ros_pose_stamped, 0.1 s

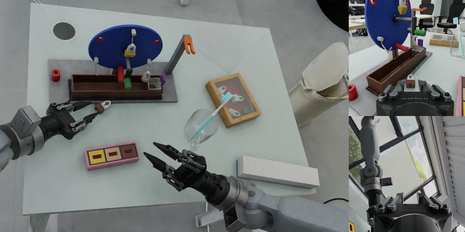R 392 -7 207, 41 86 32, 37 -47 80, 30. L 566 90 43, 52 -75 -40, -82 -57 0, 32. Camera 161 195 880, 40 -33 -86, -13 -94 31
right_pose: {position: {x: 0.3917, y: -0.0075, z: 0.2067}, orientation: {x: -0.281, y: -0.512, z: -0.810, w: 0.049}}
right_gripper: {position: 0.0297}
left_pose: {position: {x: 0.5656, y: 0.0897, z: 0.0431}, orientation: {x: 0.741, y: -0.387, z: 0.486, w: 0.254}}
left_gripper: {position: 0.0321}

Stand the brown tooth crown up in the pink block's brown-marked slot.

right_pose: {position: {x: 0.3917, y: -0.0075, z: 0.2067}, orientation: {x: -0.281, y: -0.513, z: -0.810, w: 0.049}}
right_gripper: {position: 0.0300}
left_pose: {position: {x: 0.5681, y: 0.0872, z: 0.0380}, orientation: {x: 0.742, y: -0.388, z: 0.485, w: 0.253}}
